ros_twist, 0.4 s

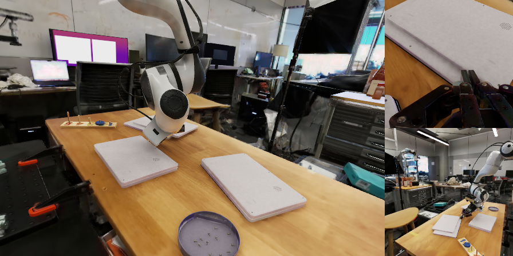R 572 56 34, 47 69 -54, 82 -57 -1, 2. Camera 107 -541 333, 67 66 -34, 72 -69 8

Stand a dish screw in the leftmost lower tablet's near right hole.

twist: {linear: {x: 0.000, y: -0.002, z: -0.005}, angular: {x: 0.03, y: -0.03, z: 0.00}}
gripper: {position: 0.000}
